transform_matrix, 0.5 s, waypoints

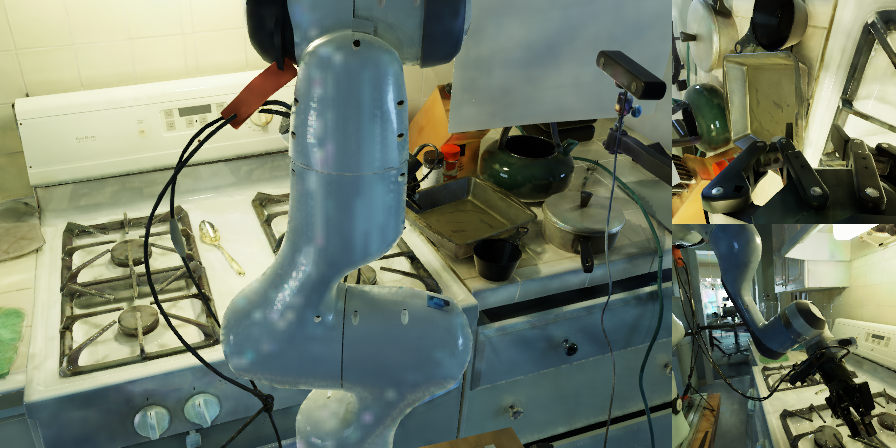R 509 -275 95, 14 -65 -74, -19 72 -67, 46. Camera -505 152 769, 81 -23 -54, -27 -96 0
matrix: -0.972 -0.189 0.140 0.509 -0.235 0.718 -0.655 -0.275 0.023 -0.669 -0.743 0.095; gripper: 0.046

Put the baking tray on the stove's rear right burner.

matrix: -0.966 -0.183 0.183 0.530 -0.259 0.683 -0.683 -0.297 0.000 -0.707 -0.707 0.078
